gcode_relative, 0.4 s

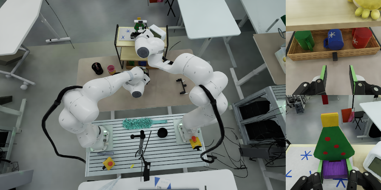R 666 -38 384, 91 -2 -42, -2 -100 0, 51. L 481 -36 108, 84 -17 -51, -18 -98 2, 44. Camera -149 -4 1176, 35 -2 -93, -9 -100 -2

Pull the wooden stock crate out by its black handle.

T1 G91 G1 X5.4 Y5.9 Z-3.3 A0.1 B-0.5 C-1.2 S11.1
T2 G91 G1 X29.4 Y-1.0 Z-37.9 A2.1 B4.1 C4.4 S44.4
